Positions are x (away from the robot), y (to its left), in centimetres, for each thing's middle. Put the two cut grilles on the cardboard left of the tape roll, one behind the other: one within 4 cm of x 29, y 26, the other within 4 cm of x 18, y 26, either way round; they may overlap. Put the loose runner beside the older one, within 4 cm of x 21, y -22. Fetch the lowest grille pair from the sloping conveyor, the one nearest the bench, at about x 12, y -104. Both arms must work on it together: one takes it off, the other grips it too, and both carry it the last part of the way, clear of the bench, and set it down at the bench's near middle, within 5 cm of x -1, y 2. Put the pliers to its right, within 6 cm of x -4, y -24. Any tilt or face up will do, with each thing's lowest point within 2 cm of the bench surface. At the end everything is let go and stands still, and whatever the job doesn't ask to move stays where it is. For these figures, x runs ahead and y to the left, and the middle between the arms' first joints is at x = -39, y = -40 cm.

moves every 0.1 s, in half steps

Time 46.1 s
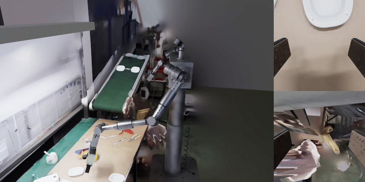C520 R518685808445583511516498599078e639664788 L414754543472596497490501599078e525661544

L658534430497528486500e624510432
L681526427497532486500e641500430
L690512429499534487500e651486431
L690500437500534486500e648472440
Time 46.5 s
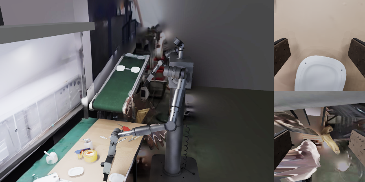C520 R518685808445583511516498599078e639664788 L451758530481598502516501599078e553660531

L679490448499532487500e635462449
L652482464499528490500e616458462
L616480476500522492500e587462474
L571486487500514494500e550476485
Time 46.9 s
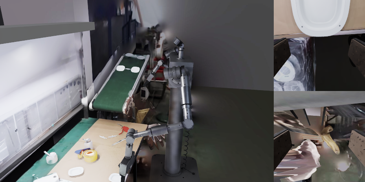C520 R518685808445583511516498599078e639664788 L478755524488599504534500594078e574653523

L527496493e520490495
L506500497
hold
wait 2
L490514504500496500500e490510507
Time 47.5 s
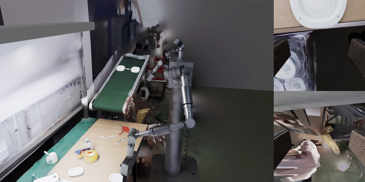C520 R518685808445583511516498599078e639664788 L481754523489599504535500594078e576652523

L476542510500490500500e470526518
L472546514500490500500e467526521
L484522510e483514511
L496504504
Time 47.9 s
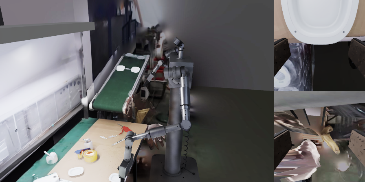C520 R518685808445583511516498599078e639664788 L476760525489599504531500595078e571656526

hold
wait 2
L497504500
L496508501
L494510503
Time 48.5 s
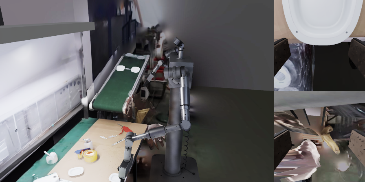C520 R518685808445583511516498599078e639664788 L476761524489599504530500595078e571656526

L494508506
L496508504
L499504501
L496500501
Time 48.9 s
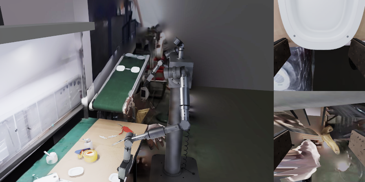C520 R518685808445583511516498599078e639664788 L475763525489599504530500595078e570657527

L493500501
L493500501
L494500503
L494500503
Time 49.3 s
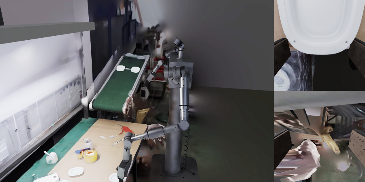C520 R518685808445583511516498599078e639664788 L474763525489599504530500595078e569657527

L494500503
L494500503
L496500501
L496500501
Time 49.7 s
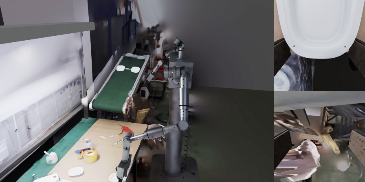C520 R518685808445583511516498599078e639664788 L473763526488599504530500595078e568657527

L496500501
L494500503
L494500503
L496500501
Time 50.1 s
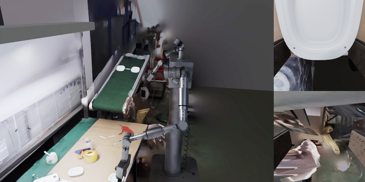C520 R518685808445583511516498599078e639664788 L471763526488599504530500595078e567658527

L496500501
hold
hold
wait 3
L499500501500500500495
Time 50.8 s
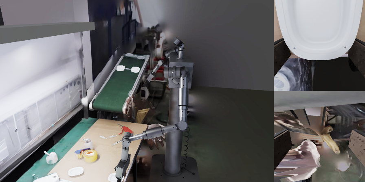C520 R518685808445583511516498599078e639664788 L471763527488599504530500595078e566658527

L499500501500500500495
L500500500500500500492
L500500500500500500495
L500500500500500500495
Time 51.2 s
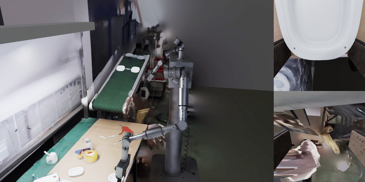C520 R518685808445583511516498599078e639664788 L471763527488599504530500595077e566658527

L500488500500500500506
L500476500
L500472500
L501472499
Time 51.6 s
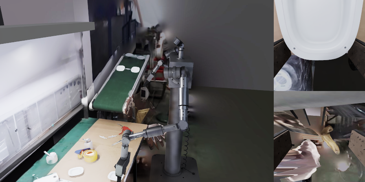C520 R518685808445583511516498599078e639664788 L471758527488599504531500595077e567657526

L501472499
L500476500
L500488500
hold
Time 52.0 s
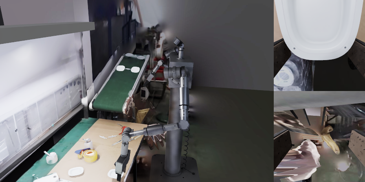C520 R518685808445583511516498599078e639664788 L471754527488599504531500595077e567656525

hold
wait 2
L489504503e487502501
L457514516501496499500e456510507
L418520530503492500500e415516516
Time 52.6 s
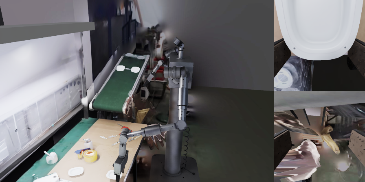C520 R518685808445583511516498599078e639664788 L466757528490599504528499596077e561656526

L385518542503490500500e385514523
L364510546500488500500e364506532
L359498542499486501500e364498538
L367482538500486503500e378488538
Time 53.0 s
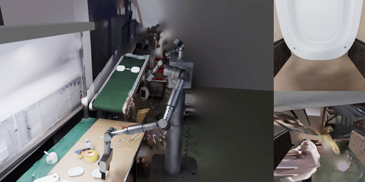C520 R518685808445583511516498599078e639664788 L443759536490599503519499598077e538658532

L392478530499490504500e402484534
L430480520497494503500e440488522
L472490508e476494510
L493496501
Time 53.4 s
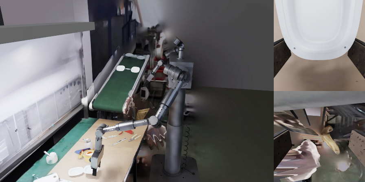C520 R518685808445583511516498599078e639664788 L427755540488599502514500599077e524655536

hold
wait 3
L500506500
L500512500
L500512500
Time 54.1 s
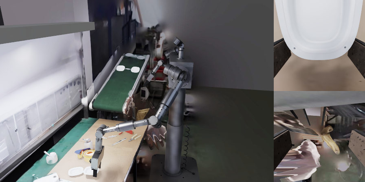C520 R518685808445583511516498599078e639664788 L428757539489599501513500599077e524655537

L500510500
L499508501
L499508501
L500508503
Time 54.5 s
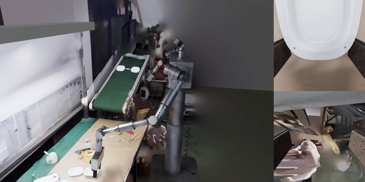C520 R518685808445583511516498599078e639664788 L427759539489599501513500599077e523656537

L501506501
L500506500
L499506501
L499504501
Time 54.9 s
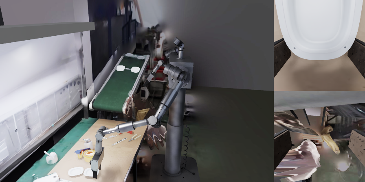C520 R518685808445583511516498599078e639664788 L428760539489599501513500599077e523656538

L500504500
L500506500
L500506500
L499504501
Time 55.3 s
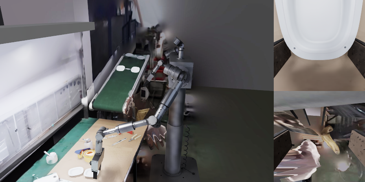C520 R518685808445583511516498599078e639664788 L428761539489599501513500599077e523656538

L499504501
L500504500
L500504500
L500504503
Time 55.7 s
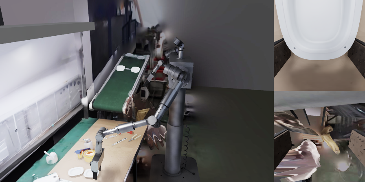C520 R518685808445583511516498599078e639664788 L428762539489599501513500599077e522656539

L500504503
hold
hold
hold
hold
